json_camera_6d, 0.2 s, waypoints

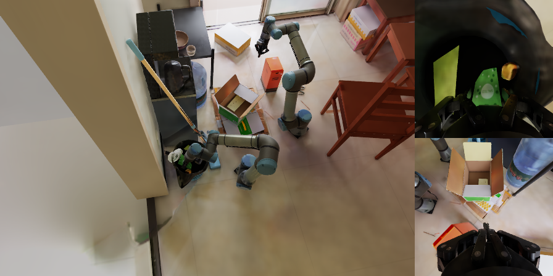R 424 -673 2460, -15 66 74, -78 -53 32, 0. L -159 175 2201, -28 35 89, -41 80 -44, 80. Camera 2271, 0 -46 -89
{"right": {"position": [0.424, -0.673, 2.460], "rotation": [-0.602, 0.531, -0.596, -0.784, -0.534, 0.316], "gripper": 0.000}, "left": {"position": [-0.159, 0.175, 2.201], "rotation": [0.870, 0.487, 0.078, -0.408, 0.799, -0.443], "gripper": 0.080}}

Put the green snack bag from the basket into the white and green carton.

{"right": {"position": [0.424, -0.674, 2.459], "rotation": [-0.602, 0.532, -0.596, -0.784, -0.535, 0.315], "gripper": 0.000}, "left": {"position": [-0.161, 0.177, 2.206], "rotation": [0.869, 0.488, 0.077, -0.409, 0.797, -0.444], "gripper": 0.080}}
